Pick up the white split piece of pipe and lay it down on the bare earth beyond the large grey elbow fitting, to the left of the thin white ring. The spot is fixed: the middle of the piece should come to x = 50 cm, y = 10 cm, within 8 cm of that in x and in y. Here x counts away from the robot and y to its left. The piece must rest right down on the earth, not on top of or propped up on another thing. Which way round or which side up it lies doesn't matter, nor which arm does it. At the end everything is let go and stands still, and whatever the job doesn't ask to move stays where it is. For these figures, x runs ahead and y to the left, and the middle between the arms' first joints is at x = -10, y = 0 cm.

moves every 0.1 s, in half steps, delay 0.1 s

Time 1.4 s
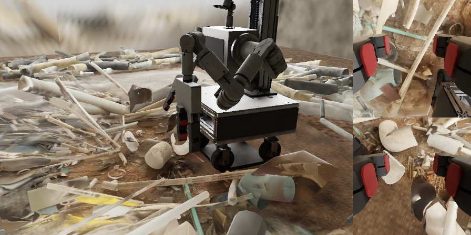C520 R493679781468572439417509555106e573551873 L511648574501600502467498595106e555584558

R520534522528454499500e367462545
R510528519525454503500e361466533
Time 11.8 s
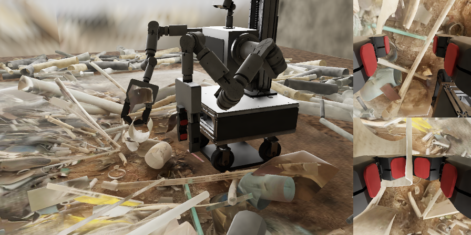C520 R432666671474572435404474509001e460538792 L511648574501600502467498595106e555584558

R478550490504504501499e496536471
R469572485504506499499e498554459
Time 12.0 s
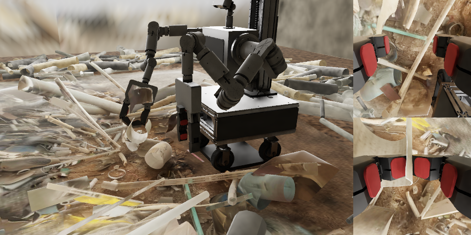C520 R428671670472572437404472511001e460542789 L511648574501600502467498595106e555584558

R470586476504508499499e501570451
R474598472503510497499e505582444
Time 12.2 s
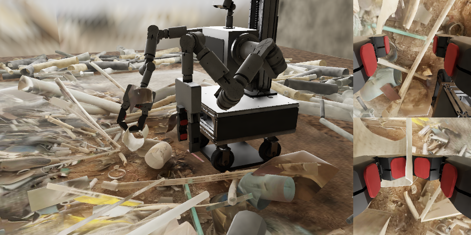C520 R425680668470573439405472513001e460549784 L511648574501600502467498595106e555584558

R480606467503512497499e515590442
R488606464503512497499e524596440
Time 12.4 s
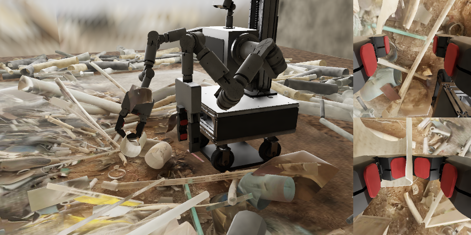C520 R421690664468574441405472517001e461558778 L511648574501600502467498595106e555584558

R497602461502514494499e532596441
R507598462500514494499e539594446
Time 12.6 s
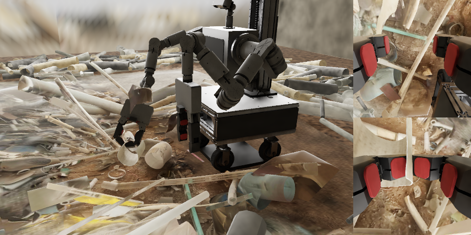C520 R420701660466575443406474521001e464568772 L511648574501600502467498595106e555584558

R513588464498514493499e546588451
R520578469498514493499e547578458
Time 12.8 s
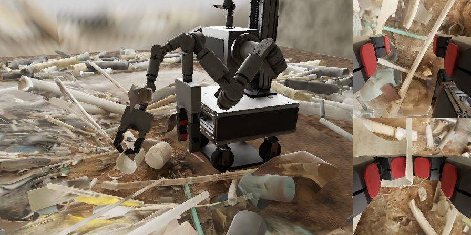C520 R420710656465575445407475526001e469578767 L511648574501600502467498595106e555584558

R520564473498512495499e548566462
R518552481498512495499e542552471
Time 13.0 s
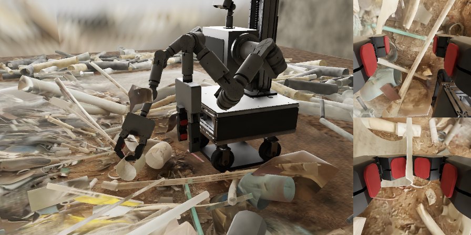C520 R423718653464576446408478531001e474585763 L511648574501600502467498595106e555584558

R516536486497508497499e533536480
R513522492e519520488
